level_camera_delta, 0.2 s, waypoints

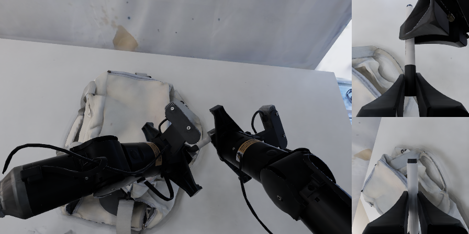R 89 431 225, -28 71 64, 42 69 -59, 12. L 26 438 188, 54 74 40, 58 2 -82, 13. Camera 640, 0 84 54, 100 0 0

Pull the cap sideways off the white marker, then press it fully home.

R489497494500496504488 L502495502500499495487
